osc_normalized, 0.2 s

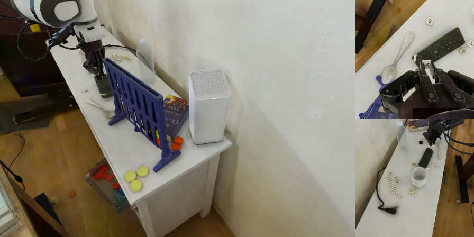R 481 134 100, 0 4 -100, 81 59 2, 18. Camera 184 -597 556, 50 52 -69, 70 -71 -3

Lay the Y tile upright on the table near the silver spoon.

[-0.135, -0.085, -0.093, 0.005, -0.048, -0.126, 0.99]
